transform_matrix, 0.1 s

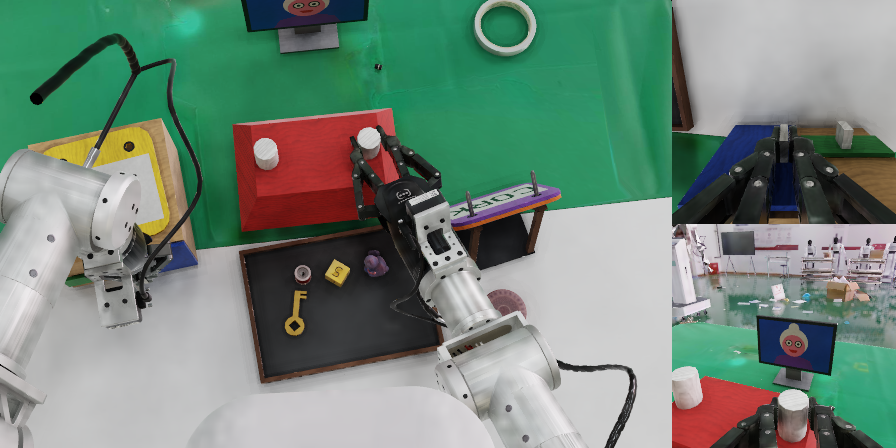R 550 -88 144, 88 28 -38, 30 -95 -1, 31. L 422 231 78, 0 0 -100, -11 99 0, 8. Camera 139 1 1314, 25 -3 -97, -11 -99 0
right matrix: 0.367 0.297 0.882 0.550 0.105 -0.955 0.278 -0.088 0.924 -0.009 -0.382 0.144; gripper: 0.031
left matrix: -0.994 -0.108 0.000 0.422 -0.108 0.994 -0.004 0.231 0.000 -0.004 -1.000 0.078; gripper: 0.008

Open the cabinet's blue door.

right matrix: 0.357 0.321 0.877 0.499 0.115 -0.947 0.299 -0.090 0.927 -0.006 -0.375 0.147; gripper: 0.000
left matrix: -0.994 -0.107 0.001 0.422 -0.107 0.994 -0.003 0.232 -0.001 -0.003 -1.000 0.078; gripper: 0.000
